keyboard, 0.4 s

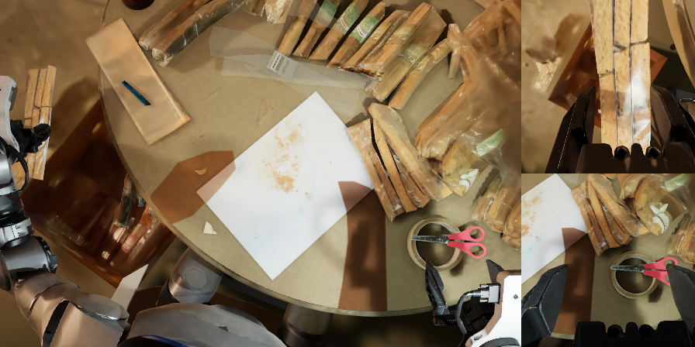R 281 666 -9, -6 61 79, 100 7 1, 84. L -398 783 228, 4 85 52, 100 -1 -6, 45. Camera 858, 0 98 19, 100 0 0

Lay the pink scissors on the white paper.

R> d18 f21 w8 k8 q13 l10 x10 L> d1 r1 z23
